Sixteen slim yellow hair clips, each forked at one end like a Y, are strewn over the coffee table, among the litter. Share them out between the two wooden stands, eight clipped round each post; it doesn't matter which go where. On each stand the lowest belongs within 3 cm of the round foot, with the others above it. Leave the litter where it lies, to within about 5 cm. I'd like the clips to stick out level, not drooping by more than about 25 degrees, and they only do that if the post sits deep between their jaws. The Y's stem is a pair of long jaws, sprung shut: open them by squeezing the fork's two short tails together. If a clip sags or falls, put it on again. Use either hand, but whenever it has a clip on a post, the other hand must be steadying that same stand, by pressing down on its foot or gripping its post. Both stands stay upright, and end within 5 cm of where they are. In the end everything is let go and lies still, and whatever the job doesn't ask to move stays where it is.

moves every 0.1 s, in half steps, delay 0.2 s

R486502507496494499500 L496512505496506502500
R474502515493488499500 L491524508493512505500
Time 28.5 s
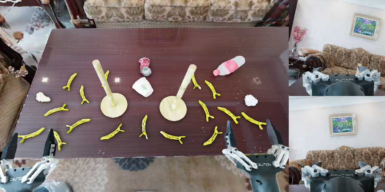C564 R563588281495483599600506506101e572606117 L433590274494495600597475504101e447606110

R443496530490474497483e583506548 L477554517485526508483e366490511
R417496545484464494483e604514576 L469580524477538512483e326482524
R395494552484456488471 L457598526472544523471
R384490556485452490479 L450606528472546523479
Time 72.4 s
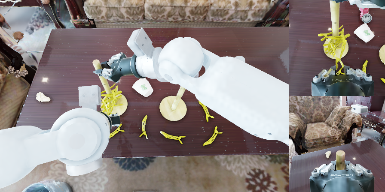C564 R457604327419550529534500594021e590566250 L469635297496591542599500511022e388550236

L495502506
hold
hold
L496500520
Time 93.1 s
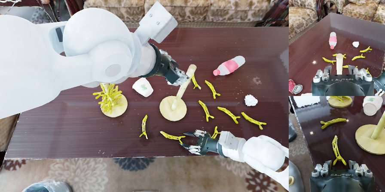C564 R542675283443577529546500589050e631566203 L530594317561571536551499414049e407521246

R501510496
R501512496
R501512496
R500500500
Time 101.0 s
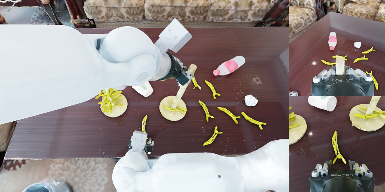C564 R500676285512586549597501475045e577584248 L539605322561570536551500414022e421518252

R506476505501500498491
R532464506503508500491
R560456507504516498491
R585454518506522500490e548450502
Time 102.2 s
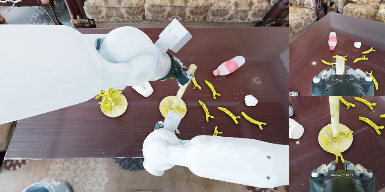C564 R527665296523587544589500454024e593567248 L539605322561570536551500414022e421518252

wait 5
R510500516
R521500534
R527498545
R529496546e509476502
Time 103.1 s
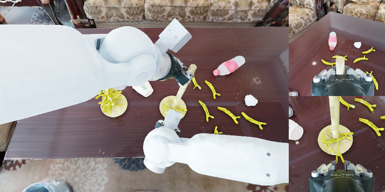C564 R529666299523587544589500454024e593565248 L539605322561570536551500414022e421518252

R521496534e503474505
R519494527
R511498512500500500528
R506500505500500500528
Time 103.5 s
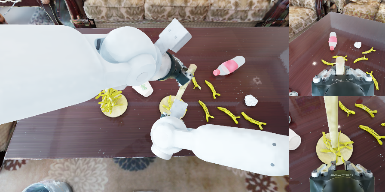C564 R533665305523587544589500454024e594562248 L539605322561570537551500414022e421518252

R504488495501498498521
R505476488501496498506e509468502
R528466479508480497500e545452481
R553462475512464495500
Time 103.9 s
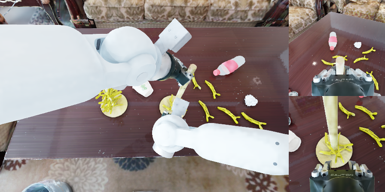C564 R534663305523586545589500455050e598559246 L539605322561570537551500414022e421518252

R587482464511454496500
R596492469511448496500
R613508470508448497500
R610516479506450500500e603476356
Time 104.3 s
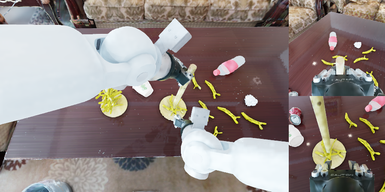C564 R546658303510581558598501482050e612551236 L539605322561570537551500414022e421518252

R622526487501454498500e580488361
R621534494501454498500
R609538502503458500500
R603542507503462500500
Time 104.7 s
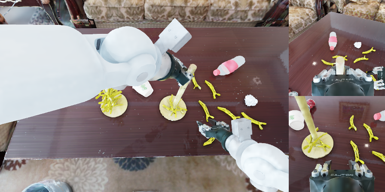C564 R566661300485578561597501523050e631546211 L539605322561570537551500414022e421518252

R568536513503476497500
R545530515503490497500
R508516507500494500500
R507508501
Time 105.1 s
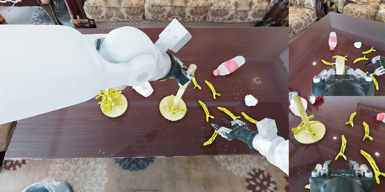C564 R581668302470576557589501546050e633545203 L539605322561570537551500414022e421518252

R503502500
R501502498
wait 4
R496512507
R491522516
R489526522
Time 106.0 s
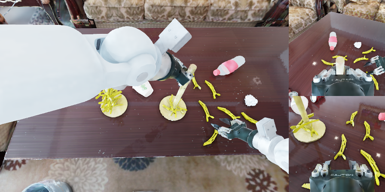C564 R582670302470577556589500547050e633546206 L539605322561570537551500414022e421518252

R493526523
R496520517
R497514513
R499504510502502501463
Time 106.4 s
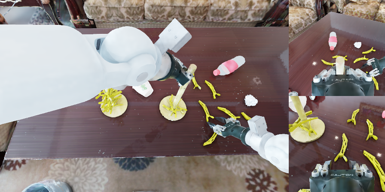C564 R580675305470577556588501547050e630548211 L539605322561570537551500414022e421518252

R500500506502502501464
R502486501501500498474
R498472499501496498491
R478448489502482501491
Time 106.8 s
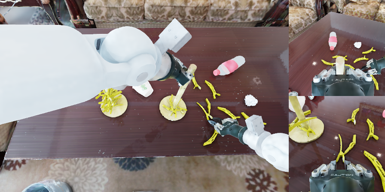C564 R579676307470577556589501546023e629549213 L539605322561570537551500414022e421518252

R461436477503470503491
R438434473503458503490e515486468
R420442468502452501490e507492482
R414456492502458501490
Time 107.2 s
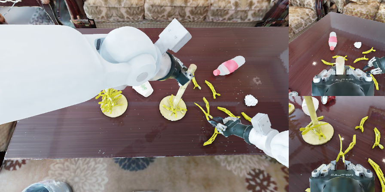C564 R574667303461577551580501560023e631545209 L539605322561570537551500414022e421518252

R416472512500462500490
R441484523501476498490
R469492526501492498490
R491500513
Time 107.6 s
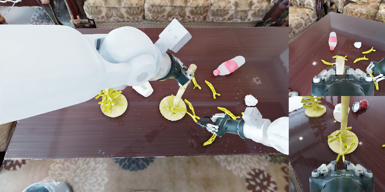C564 R557660301447576537559501581023e630544212 L539605322561570537551500414022e421518252

R495498506
hold
hold
hold
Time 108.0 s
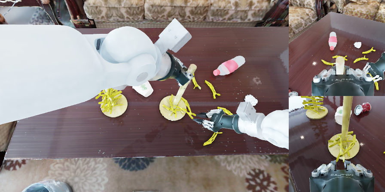C564 R554659303447577536557501582023e628544216 L539605322561570537551500414022e421518252

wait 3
R485500511
R470500522
R460500529
R464500527
R473500519
R481500516
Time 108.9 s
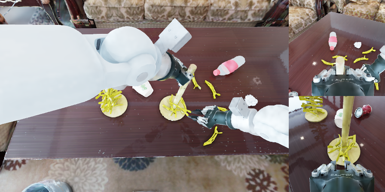C564 R548659308447577536557501582023e625545220 L539605322561570537551500414022e421518252

R492502509501500498528
R498500506501500498528
R513492498500502500521
R522482495500502500506
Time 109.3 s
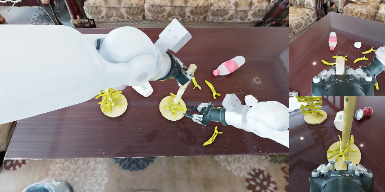C564 R545659310447577537557501582036e624545223 L539605322561570537551500414022e421518252

R564490508500512500500
R596504520501518498500
R625522536501526498500e521522463
R628532547500530500500e512532476
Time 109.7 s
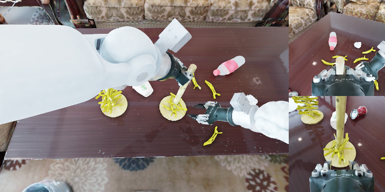C564 R553657311449577539562501579049e626545220 L539605322561570537551500414022e421518252

R630534557500532500500
R630532564500530500500
R618530565501526498500
R607530563500524497500
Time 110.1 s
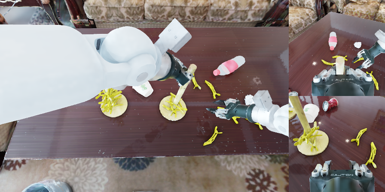C564 R579663321458577549577501564049e628549216 L539605322561570537551500414022e421518252

R569528546500516497500e486534517
R537524534501510498500e488532514
R511514515
R502506504
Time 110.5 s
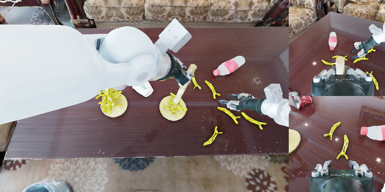C564 R597668332466577555585500552049e625554220 L539605322561570537551500414022e421518252

hold
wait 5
R492508512
R488516524
R485522524
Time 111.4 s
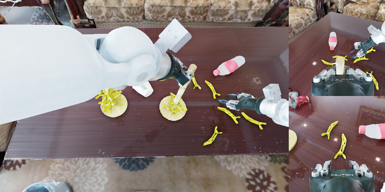C564 R597670333467577555586500551049e623557222 L539605322561570537551500414022e421518252

R490526521
R495522515
R497516510
R500506506500502500464
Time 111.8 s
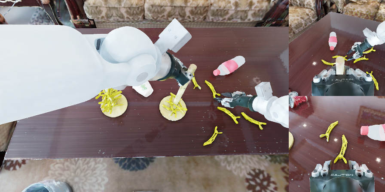C564 R594674337467577555586501551049e620560226 L539605322561570537551500414022e421518252

R502502501500500500464
R495484496500498500474
R492470491500498500491
R471446467503486500491
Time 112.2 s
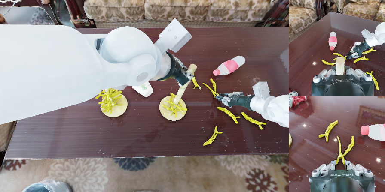C564 R594675338467577555586501551023e619560226 L539605322561570537551500414022e421518252

R449434440503474500491
R430430416505466504490
R420432402503460505490e542470430
R416444396502456504490e534480437
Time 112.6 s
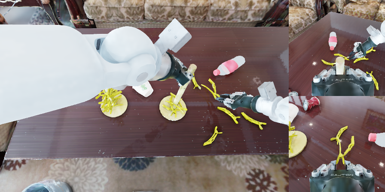C564 R587665330460576552579499561023e625554220 L539605322561570537551500414022e421518252

R409446403502456504490
R397464427498460499490
R394478451497466495490
R415492477495478496490
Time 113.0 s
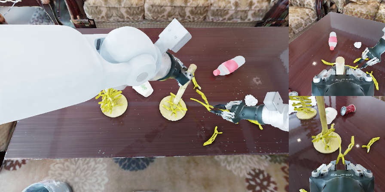C564 R569654309445575536555500584023e631549210 L539605322561570537551500414022e421518252

R446498498497492497490
R479502503e496510507
R492498501e501510498
hold
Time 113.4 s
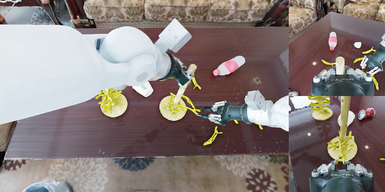C564 R556653307443577529546500589023e629548214 L539605322561570537551500414022e421518252

R503502497
hold
R503502497
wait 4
R482500511
R465500522
R452498528
